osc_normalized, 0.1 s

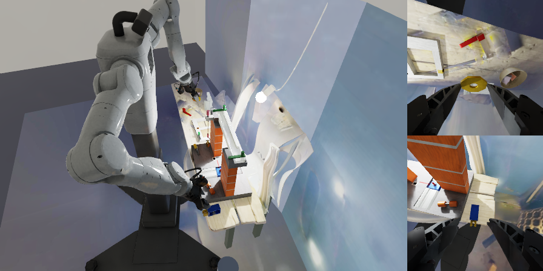R 270 -305 131, 51 21 -84, 39 -92 1, 60. L 214 465 111, 32 24 -92, -43 90 9, 54. Camera 272 -894 1058, -1 73 -69, 100 1 0

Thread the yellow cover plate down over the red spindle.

[0.000, 0.000, 0.000, 0.000, 0.000, 0.000, -0.52, 0.038, -0.135, 0.105, 0.010, 0.038, -0.017, 0.68]
